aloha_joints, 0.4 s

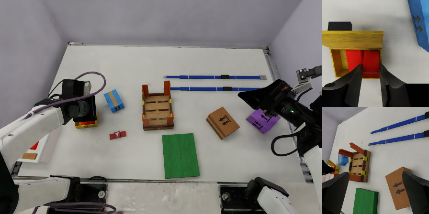R joints -24 57 38 -8 -50 22, 300 -287 216, 83 47 -29, 18 -74 -65, 91. L joints -4 82 44 -26 -9 -9, 292 312 49, 45 13 -89, 15 -99 -7, 26. Camera 9 3 706, 45 1 -89, 2 -100 -1
[-0.078, 1.433, 0.762, -0.452, -0.161, -0.148, 0.29, -0.425, 0.998, 0.662, -0.133, -0.865, 0.377, 0.99]

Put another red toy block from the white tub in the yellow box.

[-0.070, 1.429, 0.773, -0.476, -0.154, -0.142, 0.44, -0.425, 0.998, 0.662, -0.133, -0.865, 0.377, 1.00]
